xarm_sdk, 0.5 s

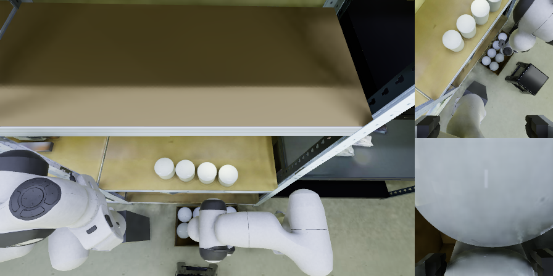R 12 -181 -400, 3 -51 -86, 100 9 -1, 78. L 33 224 442, 2 -2 -100, -81 -59 0, 78. Camera -23 -48 1092, 41 0 -91, 2 -100 1
right.set_servo_cartesian([11.9, -180.8, -400.1, -179.1, 30.5, 95.5])
right.set_gripper_position(850)
left.set_servo_cartesian([33.0, 223.9, 441.5, -180.0, -1.6, -53.7])
left.set_gripper_position(850)

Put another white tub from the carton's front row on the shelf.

right.set_servo_cartesian([10.8, -170.5, -403.8, -179.7, 29.9, 95.6])
left.set_servo_cartesian([33.0, 223.9, 441.7, -179.9, -1.6, -53.7])
